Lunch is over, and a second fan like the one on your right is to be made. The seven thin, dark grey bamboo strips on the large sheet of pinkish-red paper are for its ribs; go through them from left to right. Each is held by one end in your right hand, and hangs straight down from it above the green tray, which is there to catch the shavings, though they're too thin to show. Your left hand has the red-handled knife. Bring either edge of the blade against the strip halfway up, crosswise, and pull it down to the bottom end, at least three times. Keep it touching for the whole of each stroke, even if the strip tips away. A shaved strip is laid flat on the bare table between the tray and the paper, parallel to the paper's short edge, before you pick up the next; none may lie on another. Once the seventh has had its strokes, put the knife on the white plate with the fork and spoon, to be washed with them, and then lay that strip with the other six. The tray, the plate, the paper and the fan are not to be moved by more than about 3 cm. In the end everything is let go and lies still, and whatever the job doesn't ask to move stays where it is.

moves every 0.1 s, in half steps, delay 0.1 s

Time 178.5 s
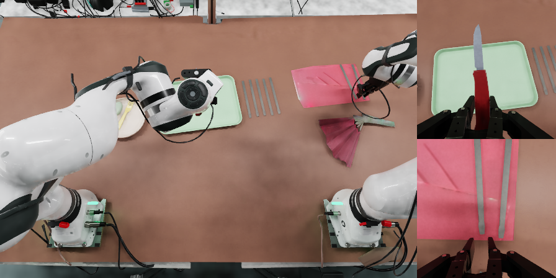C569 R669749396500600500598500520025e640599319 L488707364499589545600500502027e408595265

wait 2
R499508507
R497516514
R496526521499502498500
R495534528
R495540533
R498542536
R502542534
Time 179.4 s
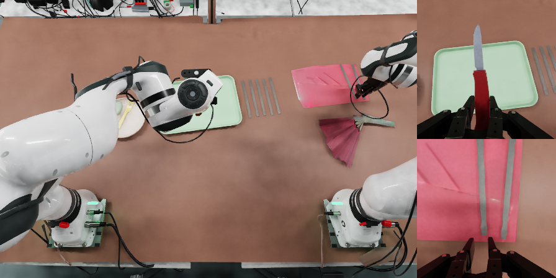C569 R668750397499600499598501520025e640600320 L488707364499589545600500502027e408595265

R505542531
R504542529
R504538524
R504534524
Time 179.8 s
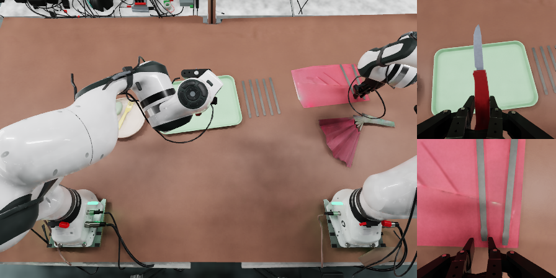C569 R668753398500600499598500520025e640602323 L487707364499589545600500502027e408595265

R504532524
R504528524
R506526524
R505524522
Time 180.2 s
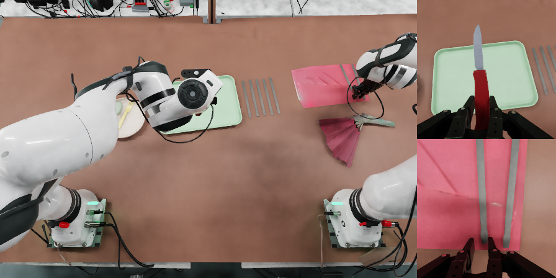C569 R668754398500600499598500520025e640603324 L487707364499589545600500502027e408595265

R505522522
R505522522
R505522522
R504520520
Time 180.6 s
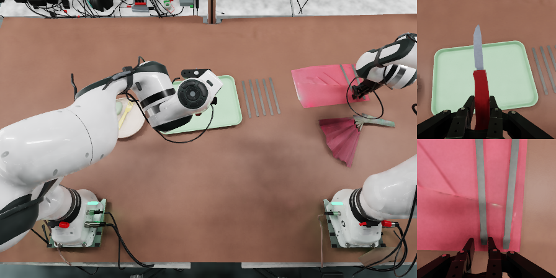C569 R668755399500600499598500520025e640603325 L487707364499589545600500502027e408595265

R504516514
R503510507
R503502503
hold
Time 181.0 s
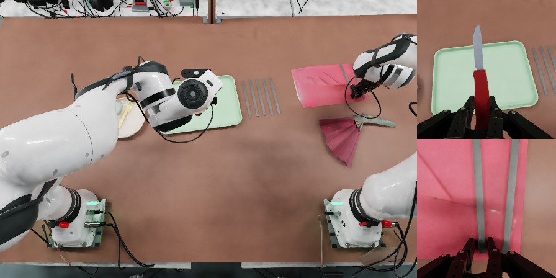C569 R668758401501600500598499520025e640606327 L487707364499589545600500502027e408595265

R500498496
R500498496
R500498496
R500498496
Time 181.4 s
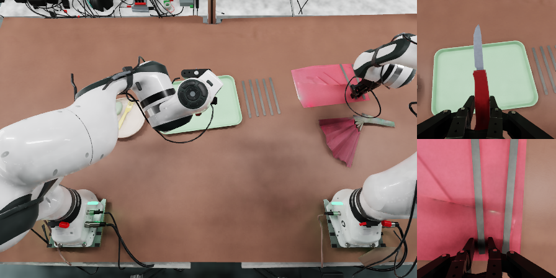C569 R668758401501600500598499519025e640606327 L487707364499589545600500502027e408595265

R500498496
R500498496
R500498496
R500498496
R500498496
R500498496
R500498496
R500498496
R500498496
R500498496
R498498496499500498475
R498500496499500498475
R498500496499500498476
R498502496499498498488
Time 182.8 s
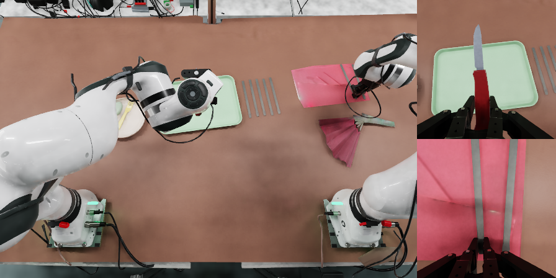C569 R669757401501600500598500519011e640605327 L487707364499589545600500502027e408595265

R498500496499498498488
R498500496499498498488
R498480496
R496460495
R480416494490508507490
R465376494479516516490
R439348494471524524490
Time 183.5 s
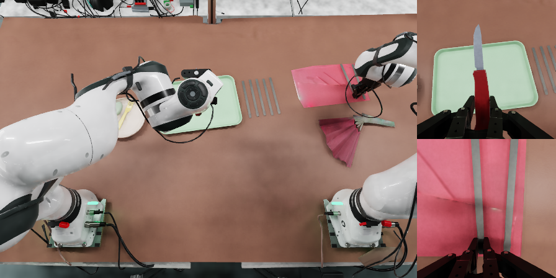C569 R667754400499600497599502516011e640604325 L487707364499589545600500502027e408595265

R422338501469526524490
R403352503467528525490
R385372502466528528490
R383404507470526526490
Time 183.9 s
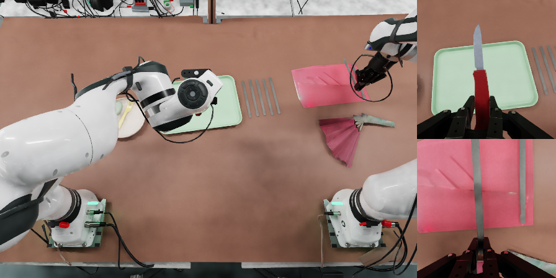C569 R656732397485597481599516501011e639597316 L487707364499589545600500502027e408595265

R387428512474524525490
R395442513477522523490
R421458515484516518490
R421460515485516520490
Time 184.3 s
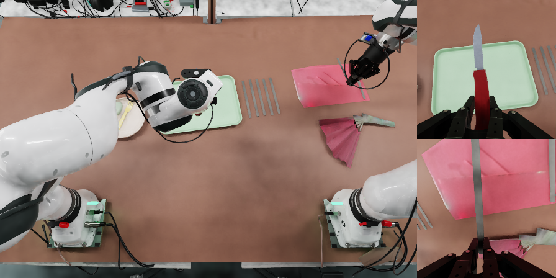C569 R641722395472591471596525486011e638596315 L487707364499589545600500502027e408595265

R415458515483518521490
R402454515479520522490
R417462521484514518490
R414464522482514519490
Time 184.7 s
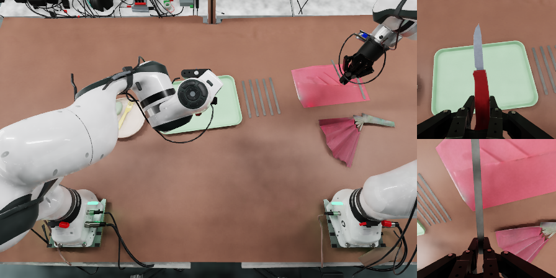C569 R631716393463586465592530476011e637596315 L487707364499589545600500502027e408595265

R408466520481516521490
R397464519479518522490
R417472521484514518490
R413470520484514518490
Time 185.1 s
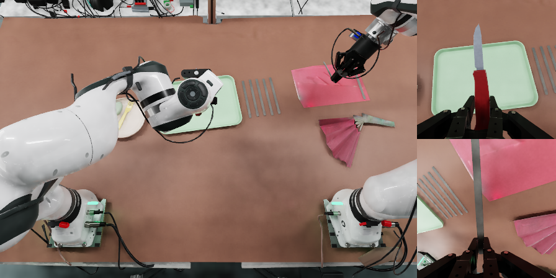C569 R619712392453579461587534465011e636597316 L487707364499589545600500502027e408595265

R406468519481516521490
R396464517480520524490
R415470520485514520490
R413472520482514519490
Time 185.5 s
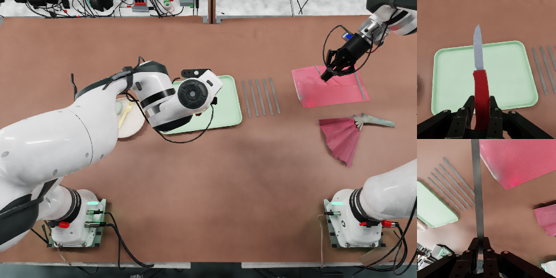C569 R608708391444572459581537455011e636598317 L487707364499589545600500502027e408595265

R406470519481516521490
R394466518479518522490
R414472518485514520490
R411474517482514519490
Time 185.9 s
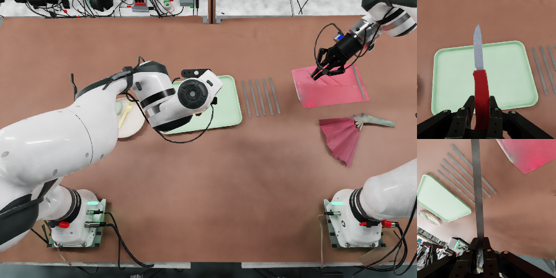C569 R596705390436563457574538445011e635598318 L487707364499589545600500502027e408595265

R406472515481516521490
R395470513478518525490
R412476512483514521490
R410478509483516521490
